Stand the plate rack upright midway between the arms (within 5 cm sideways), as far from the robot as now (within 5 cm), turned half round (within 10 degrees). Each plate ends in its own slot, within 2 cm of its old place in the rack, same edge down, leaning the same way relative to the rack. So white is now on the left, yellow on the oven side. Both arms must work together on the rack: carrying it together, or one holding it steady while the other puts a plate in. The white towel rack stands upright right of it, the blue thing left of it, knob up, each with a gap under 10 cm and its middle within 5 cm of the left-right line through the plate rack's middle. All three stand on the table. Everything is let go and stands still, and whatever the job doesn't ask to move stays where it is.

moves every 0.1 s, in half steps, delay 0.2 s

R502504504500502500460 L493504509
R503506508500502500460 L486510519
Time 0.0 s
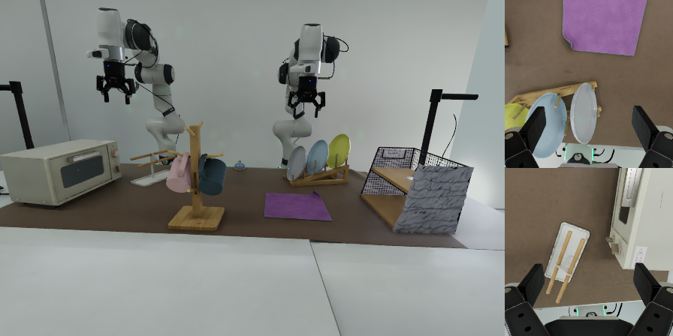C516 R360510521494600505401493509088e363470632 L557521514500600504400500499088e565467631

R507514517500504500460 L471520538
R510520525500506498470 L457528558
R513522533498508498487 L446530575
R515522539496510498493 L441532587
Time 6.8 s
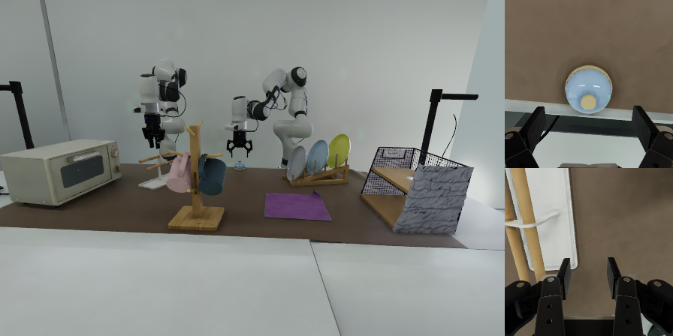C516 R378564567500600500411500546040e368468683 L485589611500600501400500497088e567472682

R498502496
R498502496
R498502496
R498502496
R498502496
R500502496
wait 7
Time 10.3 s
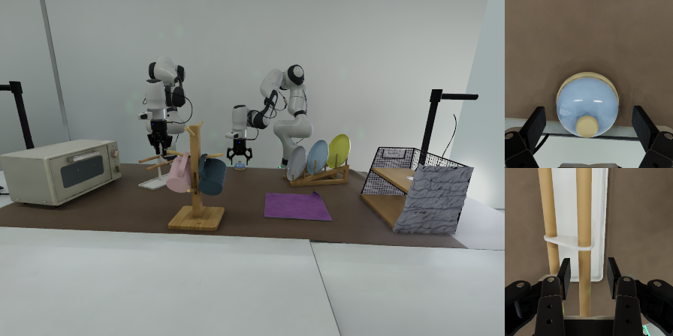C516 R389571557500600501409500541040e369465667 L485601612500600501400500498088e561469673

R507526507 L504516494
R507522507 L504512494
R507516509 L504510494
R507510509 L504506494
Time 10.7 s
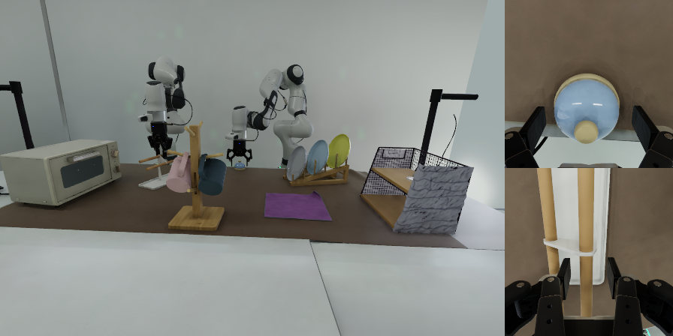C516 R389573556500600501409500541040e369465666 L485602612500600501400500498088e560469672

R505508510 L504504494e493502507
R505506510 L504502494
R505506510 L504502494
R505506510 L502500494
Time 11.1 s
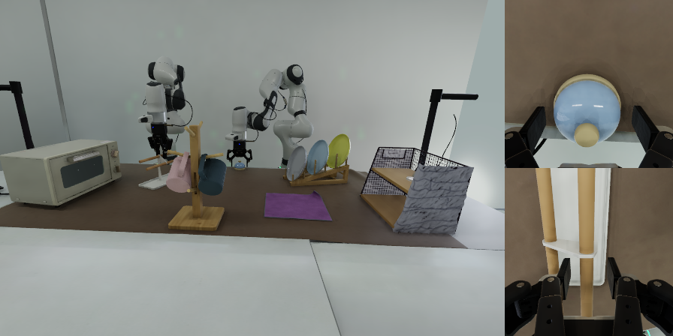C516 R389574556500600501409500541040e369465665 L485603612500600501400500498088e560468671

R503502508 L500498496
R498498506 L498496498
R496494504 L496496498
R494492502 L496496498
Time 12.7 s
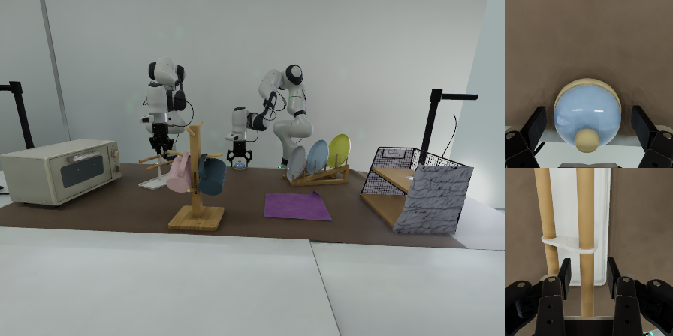C516 R390575558500600499409500542021e368465667 L485603611500600501400500497070e559469672

R500500500500498500487 L502498500500500500460
R500500500500498500487 L502498500500500500460
R498500500500498500487 L502498500500500500460
hold
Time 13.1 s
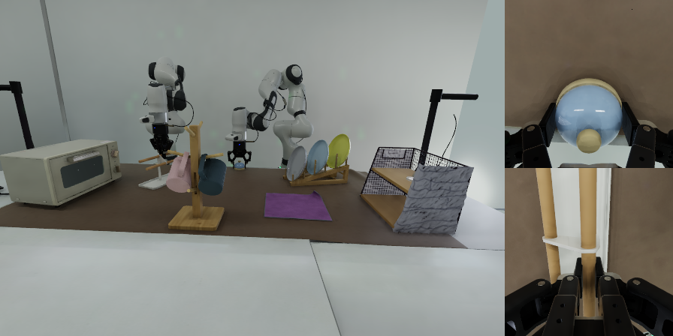C516 R390575558500600499409500542014e368465667 L485603611500600501400500497067e559469672

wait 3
R500494500 L502486500
R500490500 L502476500
R500478500 L504452496498496500490
R500468500 L505432492498494500490
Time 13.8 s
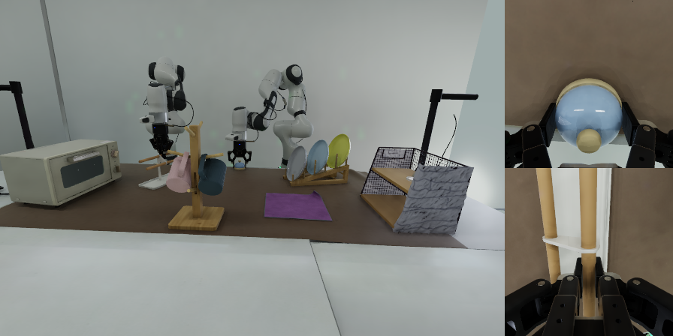C516 R390575558500600499409500541014e368465667 L485602611500600502400500497067e560469674

R500454502502498500490 L522434472498480502490
R502442502502496500490 L536444455498468502490
R506440502500488500490 L551468440498458502490
R508444503500484500490 L560488429498450500490
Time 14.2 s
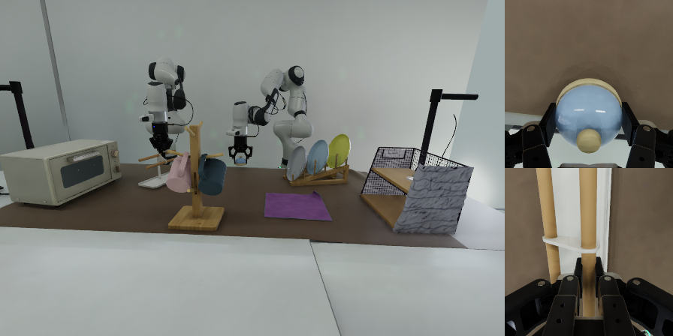C516 R390572558500600500408500540014e368465669 L488593607500600502400500491066e562471679

R508458503500486500490 L550504448498460498490
R508466505500484500490 L552510448500458498490
R508472505502480500490 L554508443500454496490
R506476504502484500490 L542508454500464498490
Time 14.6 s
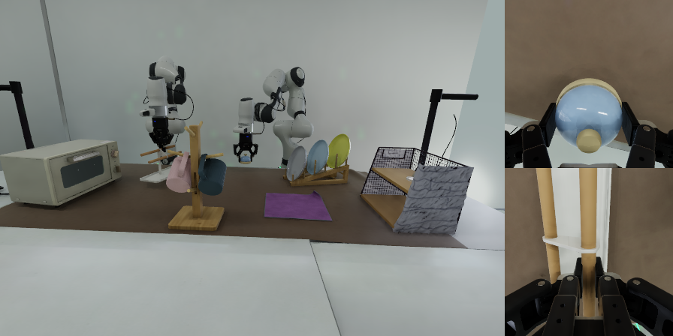C516 R390566559500600499405501532014e368466672 L495591598498600501404499471066e562472682

R506478505502482500490 L550506446500460496490
R508480505500478500490 L555508441500456496490
R506480504500482500490 L546508454500464496490
R507484507500480500490 L552510446500462496490
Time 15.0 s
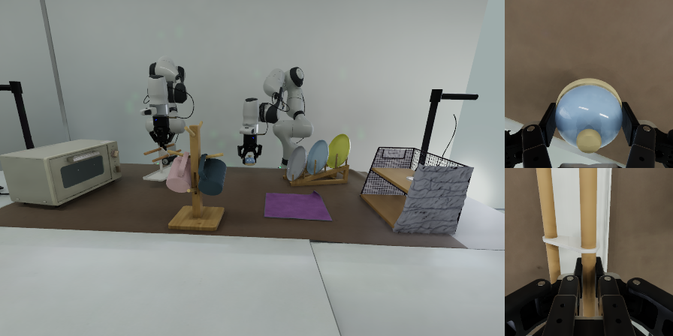C516 R391565560501600499402501522014e367466673 L501590591498600501412498453066e559472681

R507486509502478502490 L557510439500458494490
R505488510502484502490 L546512450500466494490
R505492510500484502490 L550512444500462494490
R503496510500480502490 L551514436500458494490
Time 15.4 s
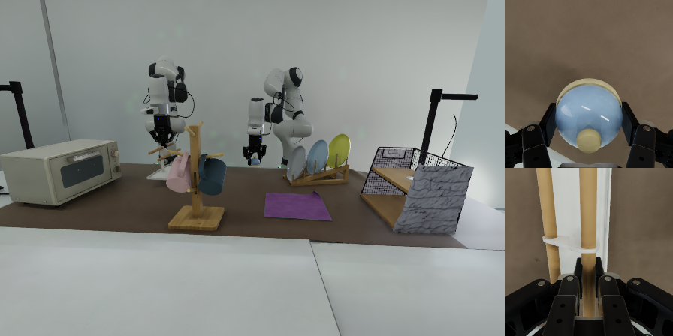C516 R392565561501600500401501511014e367466674 L508590583497600501421498438066e556472680

R501496508500484502490 L540514447500466496490
R499506510500486502490 L541514436502462496490
R499514508498486502490 L543514430502458498490
R498512506498488502490 L531516439504466498490
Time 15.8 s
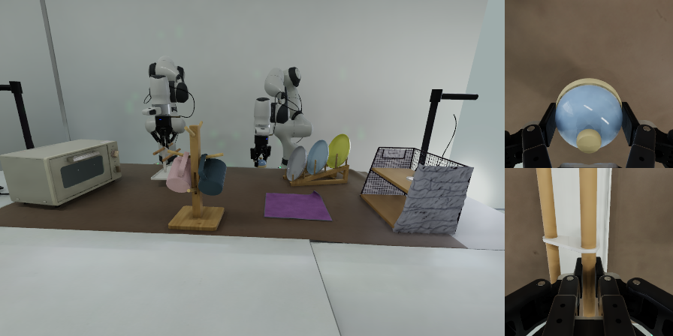C516 R393566562501600500400501502014e366466674 L516590576498600499433498425066e553472678

R498518502496492502490 L535520433504464498490
R498522498 L535524433504462498490e487478409
R498520494 L527524442504468498490
R498518494 L518538452504476498490
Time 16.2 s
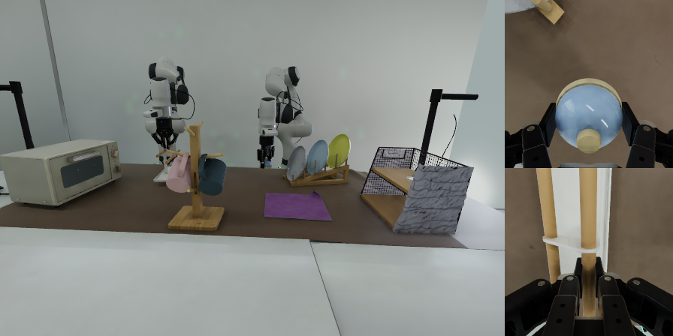C516 R394569564501600501400501497014e366466674 L522589569499600499448498414066e550470673

R499514492 L507550463502482498490
R499512490 L502558470502486498490
R501508490 L498554476502490498490
R501508488 L497552482502492498490
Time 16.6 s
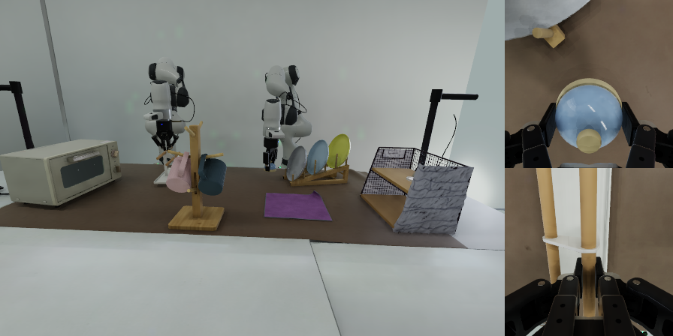C516 R393571564501600501400501497014e366466674 L526592564498600499457498410066e549469666

R501508488 L495546486502494498490
R501510488 L493544491
R501510488 L495542492
R503512488 L495542492
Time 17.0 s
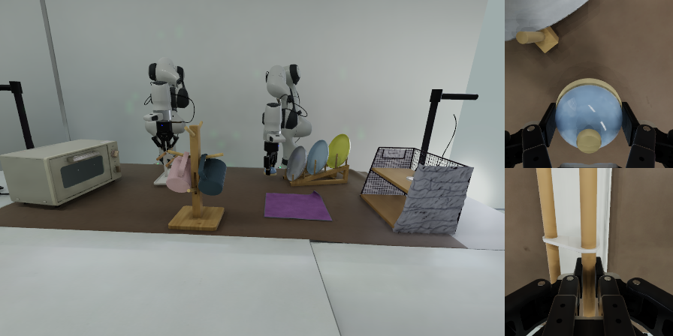C516 R393573565501600500400501497014e366466674 L526597562498600500459499409066e549468661

R503512486 L497544492
R503512486 L498542494
R503508486 L496536494
R503508486 L496532494
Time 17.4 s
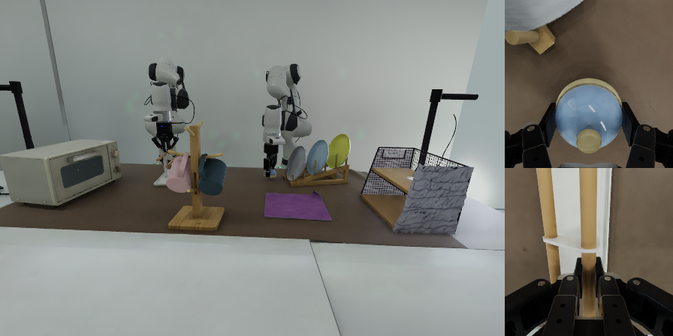C516 R393574565501600500400501497014e366466674 L526599562498600500459499409066e549468659

R505506486 L496526494
R505506486 L496524494
R505504488 L496524494
R503504490 L496524494
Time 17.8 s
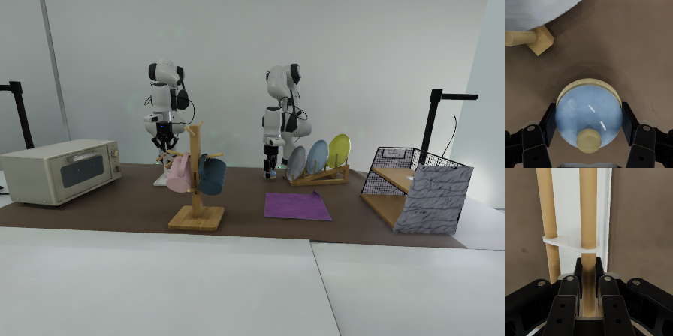C516 R393574564501600499400501497014e366466673 L526600562498600500460499409066e550467657

R503500492 L494522496
R504498494 L494518498
R504498494 L496510498
R502498494
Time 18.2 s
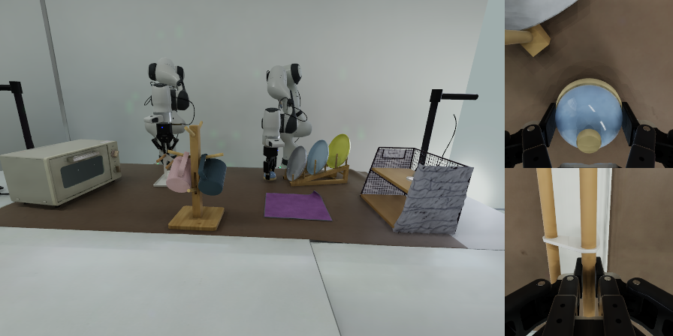C516 R393575564501600499400500496014e366466672 L526603562499600500460499408066e550467654

R502498494 L500496498
R500498496 L500494498
L498494498
L500494498
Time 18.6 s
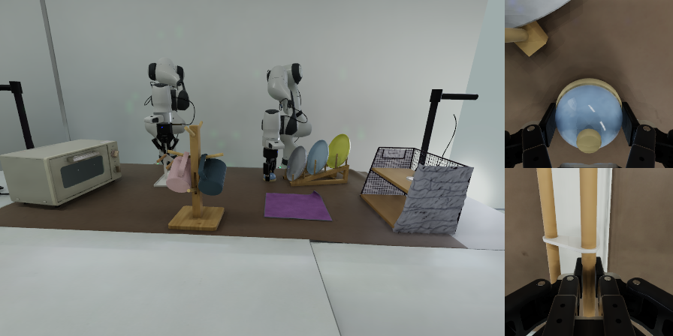C516 R394575563501600499400501496014e366466672 L526604562499600500461500408067e551467652

R498498502 L500496500
R498498502
R498498502
R498498502
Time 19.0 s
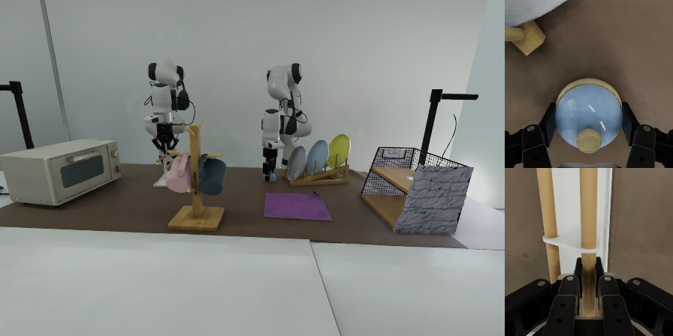C516 R394575563500600499400500497014e366466671 L525603561499600500460499408067e551467652

R496498502
R496498502
R498498502
R498498504
R500498504
R498498504
R498498504
R498498504
R498498504502500500526 L502498500500500500522
R498498504502500500526 L502498500500500500522
R498498504502500500526 L502498500500500500522
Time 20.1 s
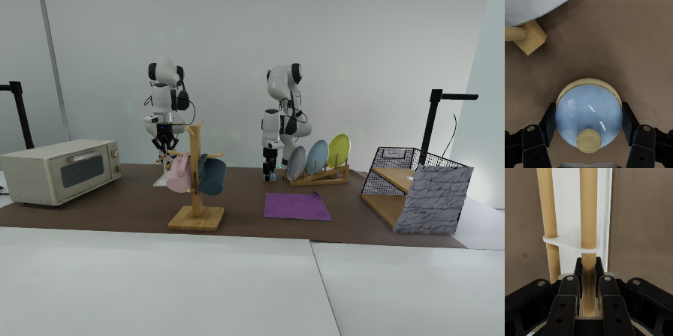C516 R393575563500600499400500497014e366466671 L526603562499600500460500408066e551467652

R500498502500500500515 L502498500500500500515
hold
hold
hold
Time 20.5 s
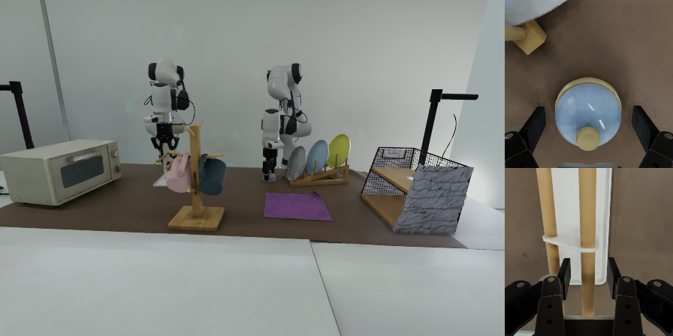C516 R393574563500600500400500497040e366466671 L525603561499600500460500408088e550467653

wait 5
R500490502 L500490500
R498478502 L500482500
R500452502 L498462500
R500428500 L496444500
R514400495502508500500 L494422500
R528382494506514500500 L490406501
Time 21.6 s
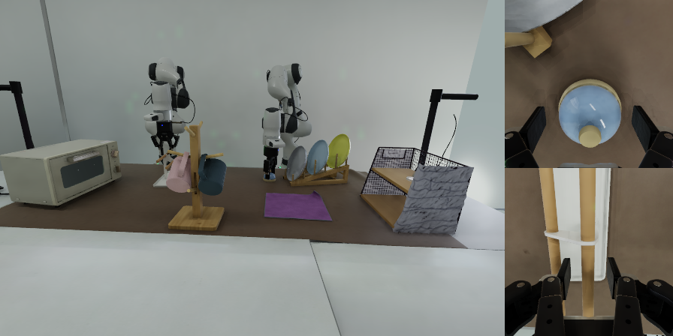C516 R394568564500600500400500497040e366466674 L527598561500600502462501408088e550467658

R549400490510524497500 L492396505496500502500
R567426487514532497500 L496396506496494504500
R571458484514530495500 L496412506496492504500
R583482481517534493500 L505416508498484504500
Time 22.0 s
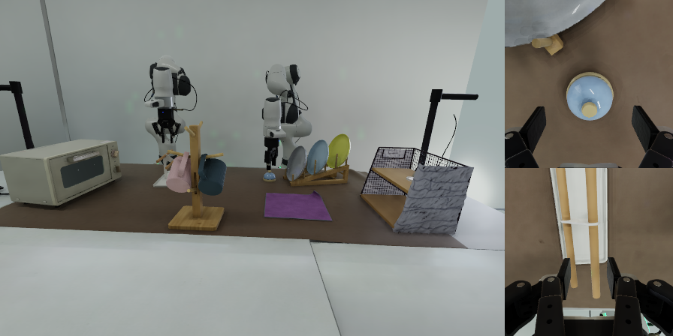C516 R397553565498600502400498507040e366466676 L528585561501600501463502407088e549469666

R590496477521536490500 L509418509498476504500
R580504473521532488500 L507434507500476506500
R590506471523536488500 L515436507498470506500
R598504470523540486500 L521438506498464504500
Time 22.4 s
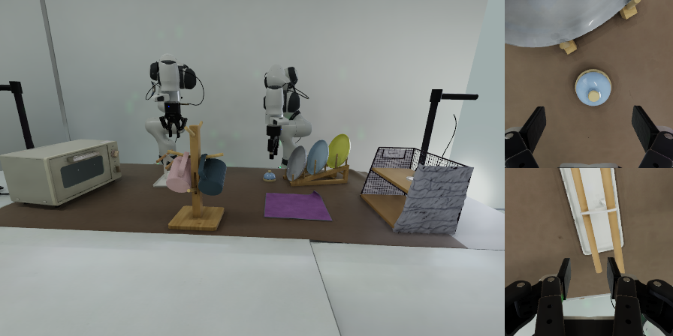C516 R407549565500600508403498523040e368466672 L531573562501600501472501404088e548472675

R580504473519530488500 L514456503498472504500
R586502475519532486500 L518456503498468504500
R594500476521538484500 L522454502498464504500
R579500480517532487500 L516466501500472504500
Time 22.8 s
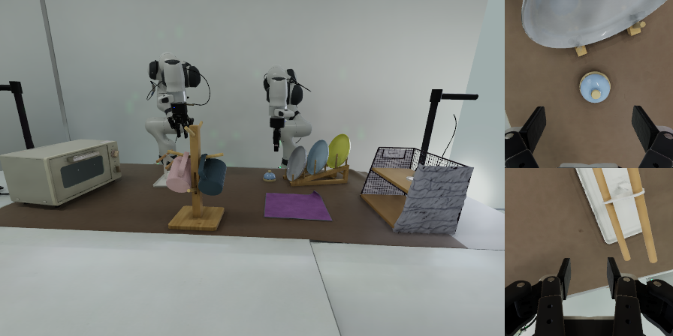C516 R417549564504599514408498539040e369465664 L534564563501600500487500401088e546474680

R587500479519534484500 L518460501498470504500
R595500478521538482500 L522456500498466504500
R579500480517530485500 L516466501498472504500
R586500477517532485500 L522462500498470502500
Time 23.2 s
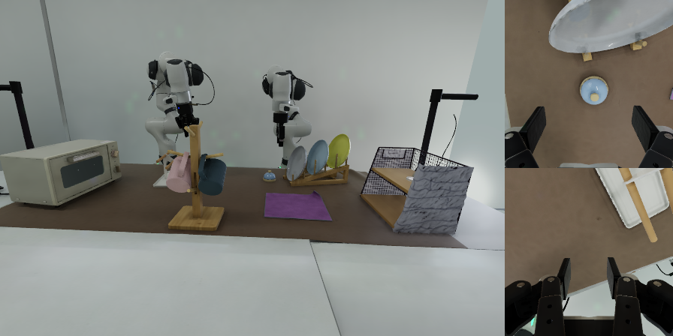C516 R428548563512598519417500555040e370465658 L539558564501600500503500400088e544476683

R596500476519538482500 L528460502500464502500
R580502477515530485500 L522470500500472502500
R590502475515534483500 L532466501498470502500
R602502472514540479500 L540466503498466502500
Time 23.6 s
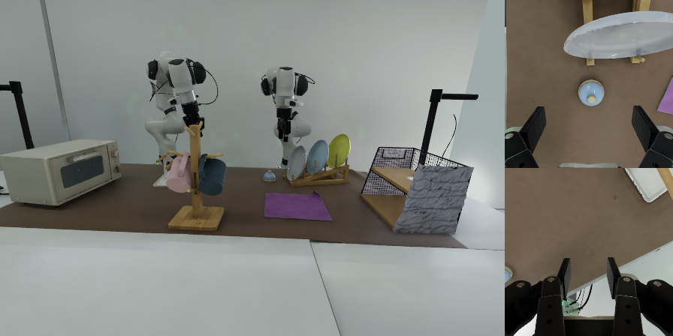C516 R437547563519596522426499568040e371465654 L543553565500600500519500402088e542478685

R616502471514546477500 L557464505498460500500
R622502470516548475500 L569464508500456500500
R622502470514548475500 L581472511500456498500
R620500468514548475500 L587482511500458498500
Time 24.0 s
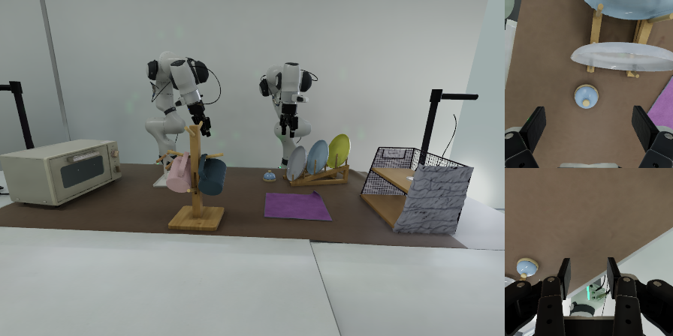C516 R450546562531592522442500581040e372466652 L550548567499600500537501407088e540479685

R592502472511536481500 L567492507500470498500
R582504473511532481500 L563500507500476498500
R574504474509530481500 L557506507500478498500
R572506474509530481500 L555510510500480498500
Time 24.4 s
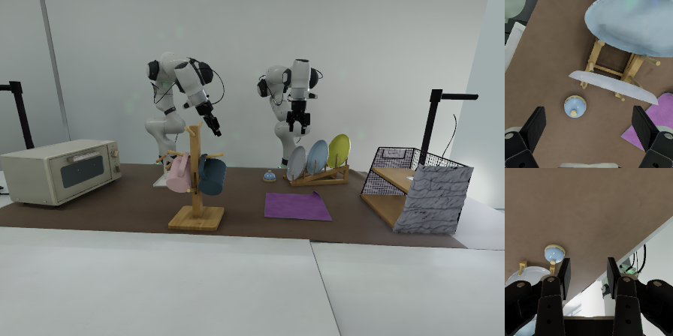C516 R464544561543588518460501591040e373466650 L562544568499600500554501416088e536480685

R558510477507524485500 L545512508498484500500
R551512482505522488500 L539512509498488498500
R545514482505520488500 L535510507498488498500
R543514482505518488500 L531510506498490498500
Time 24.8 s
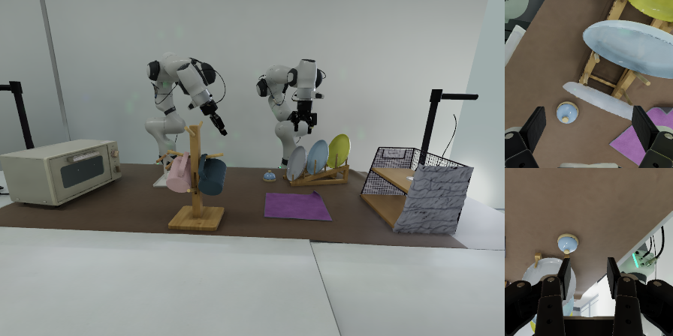C516 R470543559548586515468501595040e374466649 L567545570498600500559501420088e535480684

R539514483505516490500 L530510504498490498500
R535514483505516490500 L528510502500492498500
R535514483505516490500 L528510502500492496500
R535514483505514490500 L526510502500492496500
